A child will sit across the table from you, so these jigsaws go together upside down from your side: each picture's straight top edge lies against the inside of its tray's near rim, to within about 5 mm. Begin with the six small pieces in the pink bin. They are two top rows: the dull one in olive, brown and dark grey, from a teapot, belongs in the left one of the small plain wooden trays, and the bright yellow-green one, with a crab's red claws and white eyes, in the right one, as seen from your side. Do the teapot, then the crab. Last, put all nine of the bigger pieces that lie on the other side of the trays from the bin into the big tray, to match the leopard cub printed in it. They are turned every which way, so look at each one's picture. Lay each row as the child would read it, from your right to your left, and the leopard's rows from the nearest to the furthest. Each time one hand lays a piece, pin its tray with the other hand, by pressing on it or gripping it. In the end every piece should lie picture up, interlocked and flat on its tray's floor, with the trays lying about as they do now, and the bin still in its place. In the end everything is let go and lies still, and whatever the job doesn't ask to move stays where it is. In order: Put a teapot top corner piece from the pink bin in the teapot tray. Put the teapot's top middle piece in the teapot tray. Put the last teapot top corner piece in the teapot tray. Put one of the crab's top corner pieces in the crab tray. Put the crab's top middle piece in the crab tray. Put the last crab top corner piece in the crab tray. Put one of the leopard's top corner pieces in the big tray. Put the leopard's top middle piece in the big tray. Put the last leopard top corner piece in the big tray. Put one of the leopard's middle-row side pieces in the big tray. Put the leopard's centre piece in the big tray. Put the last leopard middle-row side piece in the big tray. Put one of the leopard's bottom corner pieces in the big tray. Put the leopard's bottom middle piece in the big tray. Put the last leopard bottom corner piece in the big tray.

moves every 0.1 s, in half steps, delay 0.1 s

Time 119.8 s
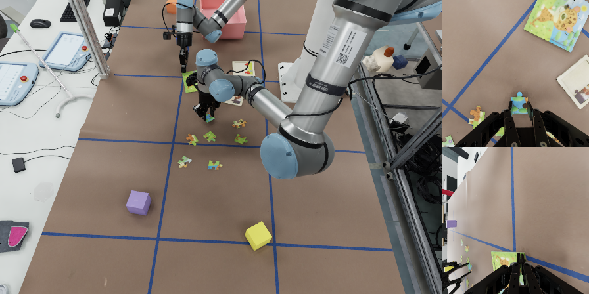C555 R461750536495582443506558581005 L494748465500600500577500564039

R503504502 L497484700500378500490
R503506502 L497492709500372500490
R503504502 L496498713500370500490
R503504502 L499506701500378500490
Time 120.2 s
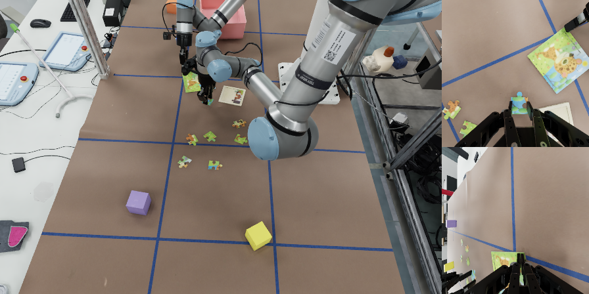C555 R461750536495582443506558581005 L493745484500600500544500590039

R502504504 L498512686500386500490
R502504504 L500524651500414500490
R503504502 L501534618500436500490
R503504502 L501536582500462500490
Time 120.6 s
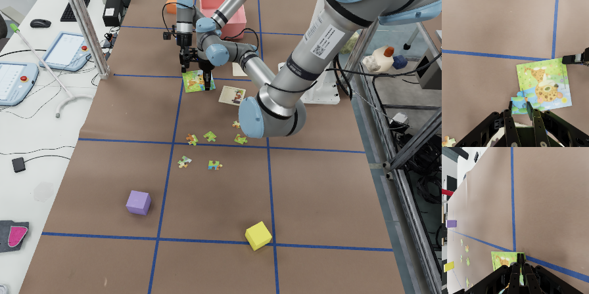C555 R461750536495582443506558581005 L492746507500600500496500600039

R503506502 L502536552500478500490
R502504504 L503528530500490500490
R502506504 L503520518
R502504504 L503512511
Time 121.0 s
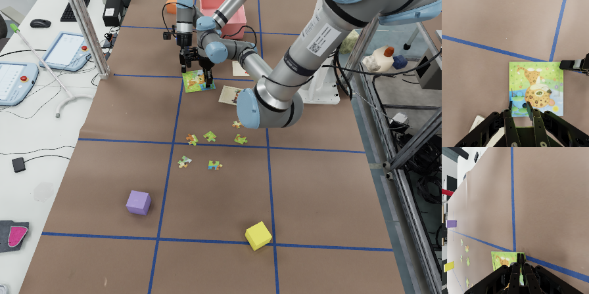C555 R461750536495582443506558581005 L492750516500600500480500598039

R503504502 L503508506
R503504502 L503506506
R503504502 L504504505
R502504504 L504502505
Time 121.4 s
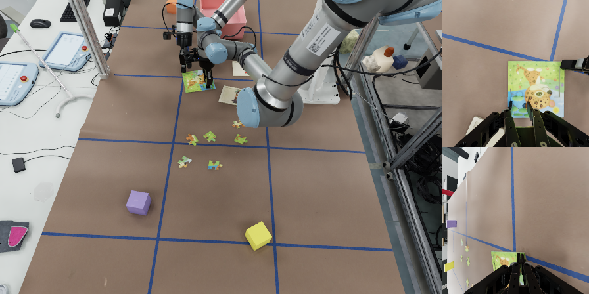C555 R461750536495582442506558581005 L492752517500600500479500598039

R502504504 L502500504
R503504502
R502504504
R503504502
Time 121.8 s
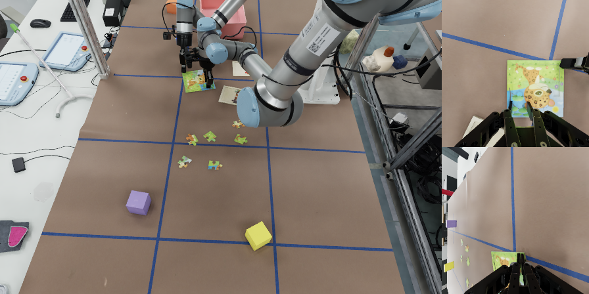C555 R461750536495582443506558581005 L492752517500600500479500598039

R502504504
R503504502
R502504504
R502504504
R502504504
R503504502
R503504502
R502504504 L498500499
R502504504
R502504504
R502504504
R503504502
R503506502
R502504504
R502504504
R502504504
R502504504
R502504504
R503504502
R503504502
R503504502
R502504504
R502504504
R502504504 L500500500500502500514
R502504504 L500500500500502500507
R503504502 L500500500500502500507
R503504502 L500500500500500500508
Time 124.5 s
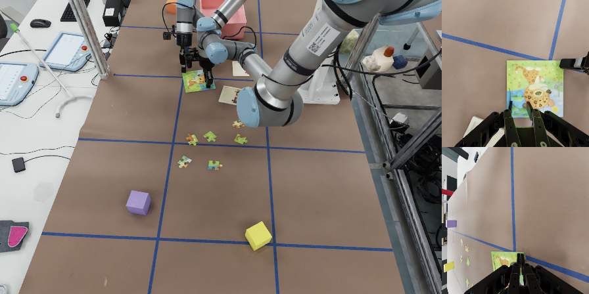C555 R461750536495582443506558581005 L492752517500600500480500598043

R502504504
R502506504
R502504504
R502504504
R502504504
R502504504
R502506504
R503504502
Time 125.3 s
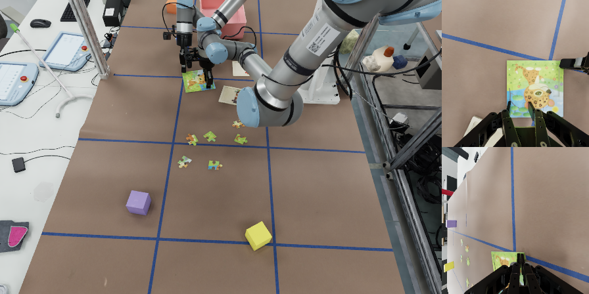C555 R461750536495582442506558581005 L492752517500600500480500598046

R503504502
R502506504
R502504504
R502502501 L499488497
R500498500 L499474495
R506490501 L490460457500506500500
R512482503501504498495 L482450423500510500500
R532476505505522499514 L472456368500522500513
R551476509509542496500 L466466328500532500513
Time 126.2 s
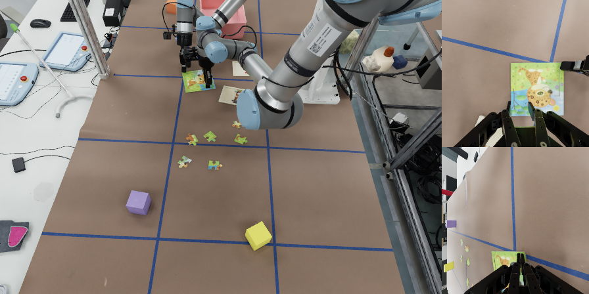C555 R462750536495582443507557582005 L491748513500600500481500598046

R574480515512570495500 L461478297500540500513
R595484520514594496500 L458486279500546500513
R609488524508610498495 L456492269500548500500
R618490527503622502486 L454494265502550501500
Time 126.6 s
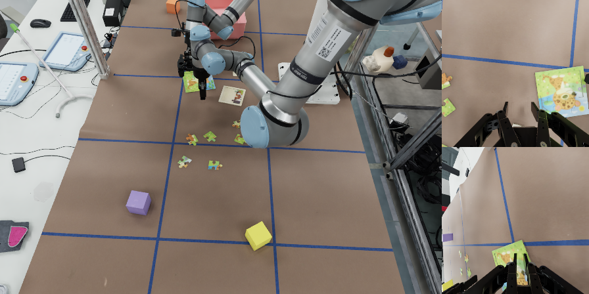C555 R469748537483585450528553580019 L487746490500600499496501600059

R614492527497616505486 L453494262502550501500
R605494526492608509486 L453494262502552501500
R589498522491584511495 L453494262500552500500
R575502518492564509500 L454494261501552498500
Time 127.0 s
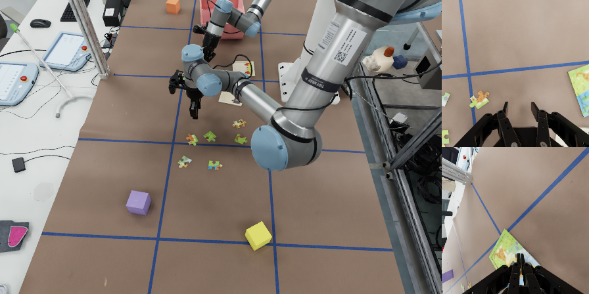C555 R483748540461585464562553558005 L481745461500600499517501599059

R555506513493542508500 L454496261501552498500
R538510510495526504500 L454496261501552498500
R524510507496514502495 L457508276502546501500
R513506505499506502514 L459520291500540500500
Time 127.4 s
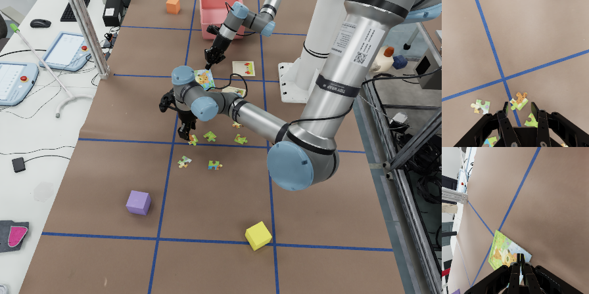C555 R490748541451582471570557543005 L476745436501600500535500594059

R507504504 L469536339502530501500
L478548379500520500500
L487548423500512500500
R500498500500500500495 L492544454500506500500
